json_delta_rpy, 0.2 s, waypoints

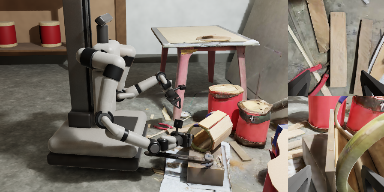R 493 -53 173, 55 83 -11, 84 -53 14, 61. L 425 325 198, 46 21 -86, 41 -91 0, 61. Base. Camera 448 -1590 957, -12 93 -34, 99 13 0

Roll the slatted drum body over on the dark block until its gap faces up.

{"right": {"position": {"x": 5.8, "y": 8.0, "z": 0.0}, "rotation": {"roll": 0.2, "pitch": 0.0, "yaw": 0.0}, "grip": 0.23}, "left": {"position": {"x": 0.1, "y": -0.2, "z": 0.0}, "grip": 0.68}}
